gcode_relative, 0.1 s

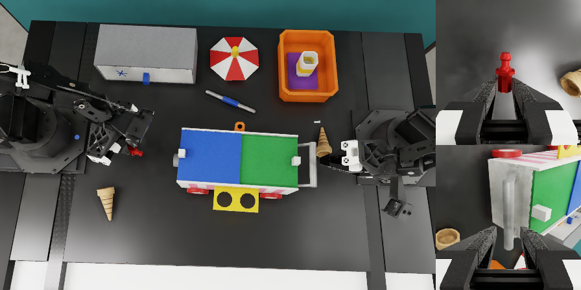R -80 -234 138, 2 71 -71, 3 71 71, 30. L -39 235 54, -27 -22 -94, -93 31 19, 15. Camera -219 13 791, 26 0 -97, 3 -100 1

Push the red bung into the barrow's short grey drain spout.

T1 G91 G1 X0.0 Y0.0 Z0.0 A0.0 B0.0 C0.0 S28.7
T2 G91 G1 X-5.2 Y-7.3 Z0.0 A1.3 B0.7 C3.6 S0.0
